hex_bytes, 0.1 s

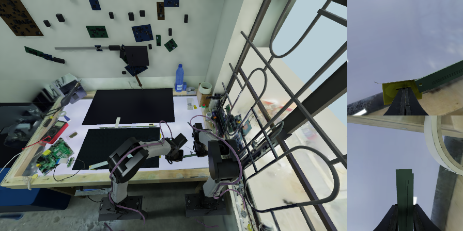R 195 851 364, 19 98 2, 17 -1 -99, 14. L 42 862 333, 23 97 10, 96 -21 -19, 0. Camera 878, 2 79 62, 100 -2 0

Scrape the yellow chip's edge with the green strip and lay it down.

800800800800800800FFF800800800800800800FFF
